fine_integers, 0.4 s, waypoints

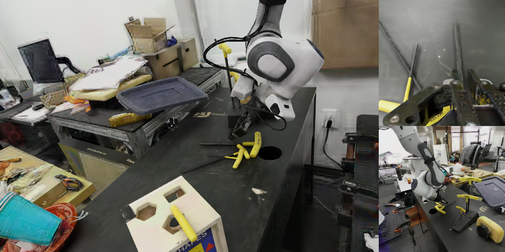R 526 -62 45, 68 13 -72, 17 -99 -1, 16. Camera 231 539 463, 54 -70 -47, -84 -50 -22
52578,-6201,4467,-28352,-2350,-11400,1554

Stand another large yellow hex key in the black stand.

53602,-6173,1915,-28398,-2401,-11723,1524
